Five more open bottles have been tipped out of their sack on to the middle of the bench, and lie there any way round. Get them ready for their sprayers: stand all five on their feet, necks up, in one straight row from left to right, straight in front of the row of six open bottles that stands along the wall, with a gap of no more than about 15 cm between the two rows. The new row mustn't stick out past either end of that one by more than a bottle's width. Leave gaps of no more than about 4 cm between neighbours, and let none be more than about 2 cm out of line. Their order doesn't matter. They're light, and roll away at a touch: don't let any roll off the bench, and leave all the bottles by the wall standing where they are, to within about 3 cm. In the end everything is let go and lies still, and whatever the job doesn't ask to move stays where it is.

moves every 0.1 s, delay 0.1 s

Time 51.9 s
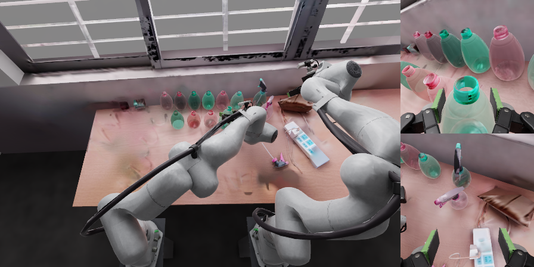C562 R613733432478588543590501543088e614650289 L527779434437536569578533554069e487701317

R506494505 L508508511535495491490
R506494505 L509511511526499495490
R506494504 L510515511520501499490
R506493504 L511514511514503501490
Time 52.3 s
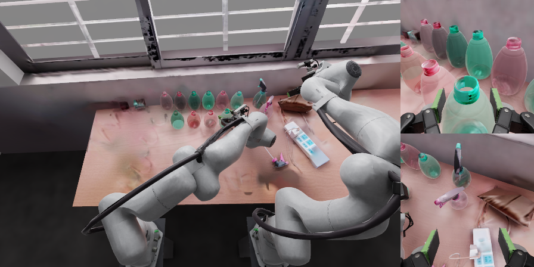C562 R613733432479588543590501543088e614650289 L526783435434528570574508567069e489709317

R506493504 L511513510512504503490
R506493504 L511509509510504503490
R506493504 L511506509510504503490
R507493504 L511505508509505503490
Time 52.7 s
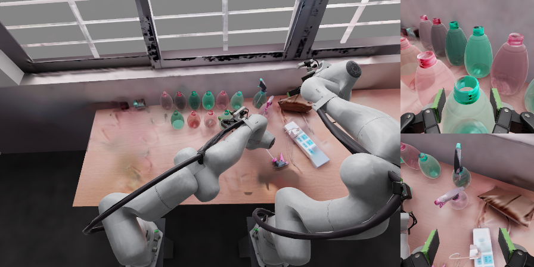C562 R613732432479588543590501543088e614650289 L526786435434526570573505568069e490714317

R506495504 L510505508508505503490
R504497502 L510505507508505503490
R502499501 L510505507508505503490
L510505507508505503490
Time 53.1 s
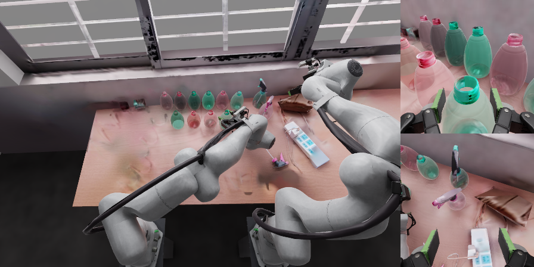C562 R615731433479587544591500543088e614650289 L526786435433525570573504568069e490715317

L510505507508505503490
L510505507508505503490
L510505506507504503490
L508505504505504502490
L505505502503502501490
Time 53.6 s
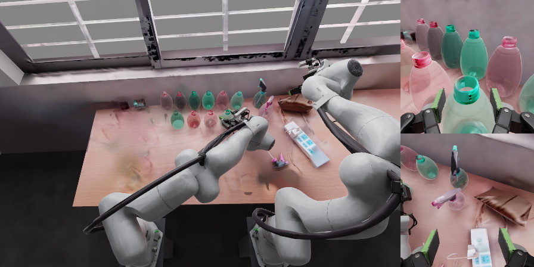C562 R615731433480587544591500542088e614650289 L528786437435520573575502566069e490718317

L502506501
L500506500
L499506500
L498506500
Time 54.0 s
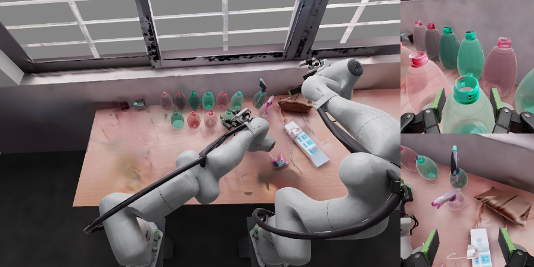C562 R615731433480587544591500542088e614650289 L529786437436519574576501565069e490720316

L498506500
L498506500
L498506500
L498506500
L498506500
L498506500
L498506499500500500519
L498506499500500500519
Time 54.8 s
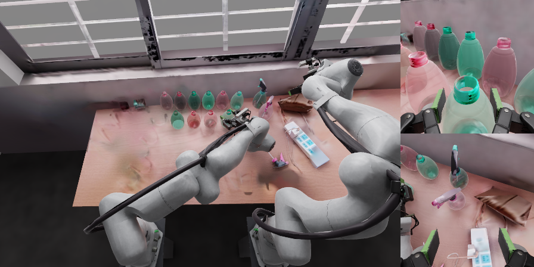C562 R615731433480588544591500542088e614650289 L529786437436519575576501565069e490720316

L499505498500500500519
L499505498500500500514
L505494493
L511482489
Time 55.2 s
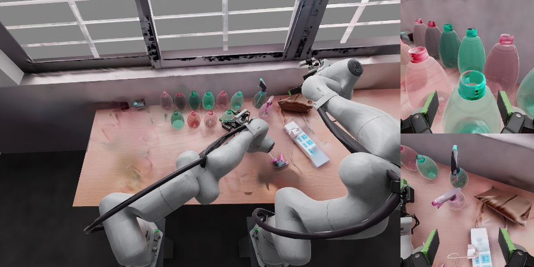C562 R615731433480588544591500542088e614650289 L528788437436518575576501565087e491721316

L518466473496501502500
L521454458492500504500
L514452441476502512500
L506456428461503519500
